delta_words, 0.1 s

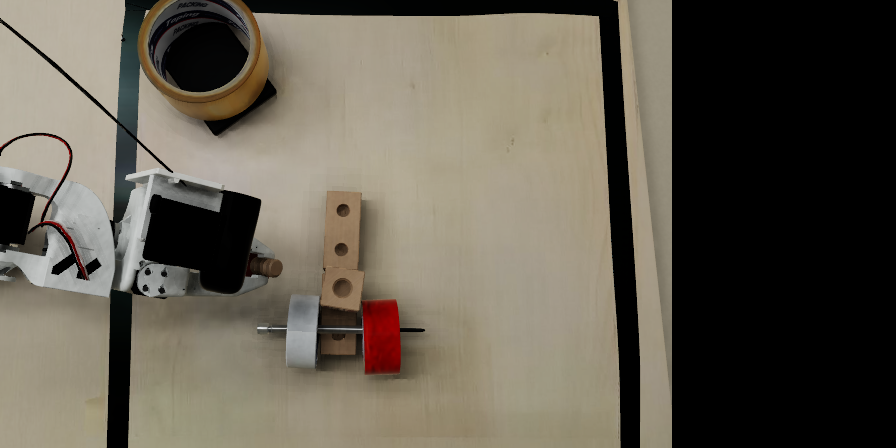R -61 471 30, 86 49 -15, 18 -2 98, 11. Camera 549, -1 99 14, 100 1 0

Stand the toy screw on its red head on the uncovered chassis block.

R right 10 away 12 tipnear 1 ccw 2 tipright 6 close 11
